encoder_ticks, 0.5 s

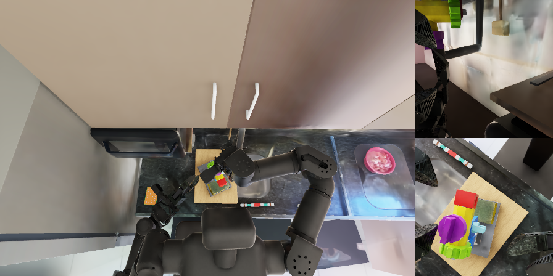R joints -105 -29 95 -131 -14 64 82, 337 -41 292, -1 -6 -100, 80 60 -4, 57. L joints 38 25 7 -126 110 37 -25, 318 96 299, 67 -68 30, -18 24 95, 60. Camera 77 58 1347, 39 -1 -92, 0 -100 1
859,1722,3126,556,1892,2779,2986,57,2485,2332,2127,614,3296,2465,1759,60

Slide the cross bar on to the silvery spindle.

907,1530,3104,416,1882,2738,2935,48,2485,2332,2127,614,3296,2465,1759,60
